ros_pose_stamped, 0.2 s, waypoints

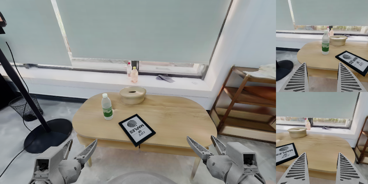R 336 -261 160, 93 1 -36, 1 -100 1, 99. L 332 255 149, 93 -2 -37, -2 -100 0, 99. Base. Camera 38 26 597, 84 -2 -54, -2 -100 1
right_pose: {position: {x: 0.3358, y: -0.2607, z: 0.1601}, orientation: {x: 0.824, y: 0.006, z: 0.567, w: 0.000}}
right_gripper: {position: 0.0991}
left_pose: {position: {x: 0.3322, y: 0.2546, z: 0.1493}, orientation: {x: 0.828, y: -0.008, z: 0.560, w: 0.004}}
left_gripper: {position: 0.0989}
base: {forward: 0.0000, left: 0.0000, turn_left: 0.000}

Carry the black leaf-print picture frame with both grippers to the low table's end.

right_pose: {position: {x: 0.3583, y: -0.2431, z: 0.1585}, orientation: {x: 0.816, y: 0.070, z: 0.574, w: 0.003}}
right_gripper: {position: 0.0217}
left_pose: {position: {x: 0.3393, y: 0.2431, z: 0.1453}, orientation: {x: 0.837, y: -0.043, z: 0.545, w: -0.014}}
left_gripper: {position: 0.0217}
base: {forward: -0.0007, left: 0.0000, turn_left: 0.000}
